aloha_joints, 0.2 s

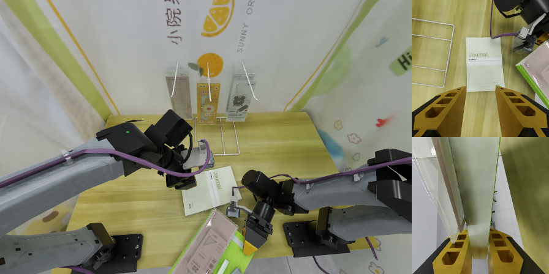R joints 57 90 18 11 -81 31, -27 -74 80, -79 60 -13, 8 -11 -99, 17. L joints -48 78 62 -50 16 30, 173 68 148, 5 -47 -88, -99 -14 2, 43. Camera -14 54 620, 56 -7 -83, -7 -100 3
[-0.841, 1.367, 1.074, -0.868, 0.285, 0.525, 0.46, 0.988, 1.575, 0.309, 0.188, -1.420, 0.536, 0.18]

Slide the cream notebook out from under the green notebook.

[-0.912, 1.533, 1.196, -0.863, 0.199, 0.453, 0.45, 1.138, 1.560, 0.314, 0.213, -1.440, 0.561, 0.00]
